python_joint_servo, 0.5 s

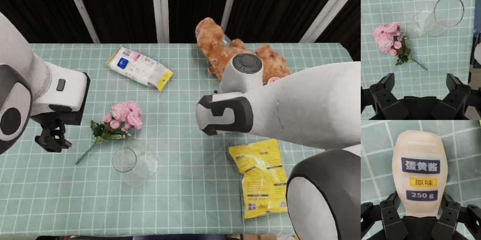R joints 12 22 1 -135 0 156 67, 497 -138 24, -1 0 -100, -99 15 1, 63. L joints 1 -40 -1 -153 0 113 44, 333 253 301, -1 1 -100, -100 -2 1, 85. Camera 163 0 814, 37 1 -93, 7 -100 2
right.servo_j([0.217, 0.380, 0.009, -2.350, -0.006, 2.725, 1.161])
right.gripper.move(0.063)
left.servo_j([0.019, -0.690, -0.017, -2.667, 0.000, 1.965, 0.773])
left.gripper.move(0.085)

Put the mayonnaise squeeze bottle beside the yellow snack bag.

right.servo_j([0.216, 0.265, 0.011, -2.363, -0.003, 2.624, 1.160])
right.gripper.move(0.023)
